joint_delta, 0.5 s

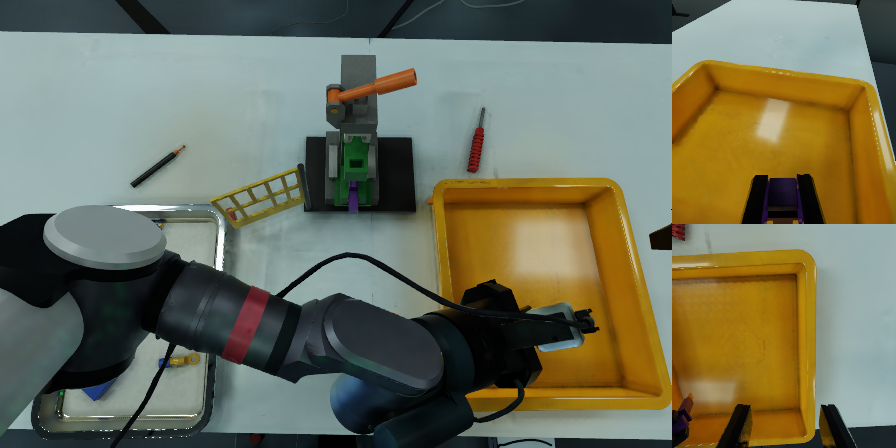R joints -10 -50 -21 -125 -53 109 -72, 249 -394 204, 6 -4 -100, -3 -100 4, 48. L joints -64 14 -94 -95 -20 37 22, 157 -236 117, 23 -84 -50, -96 -26 0, 20. Camera 139 14 612, 29 0 -96, 1 -100 1

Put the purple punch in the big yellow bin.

L495500497501501495497513
